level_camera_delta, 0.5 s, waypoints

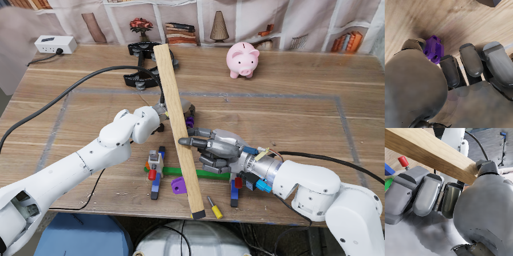R -24 502 285, -98 -18 -8, 19 -75 -63, 27, tips -37 -147 233, -36 -183 234, -9 -140 134, 11 -142 126, 27 -153 114. L -10 768 501, 25 97 -3, 13 0 99, 26, tips -39 151 227, -39 186 228, -13 148 138, 9 151 137, 24 157 119. Camera 786, 0 85 53, 100 0 0

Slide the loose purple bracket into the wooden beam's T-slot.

R500500500500500500473t500500500i500500500l500500500 L500456500500500500474
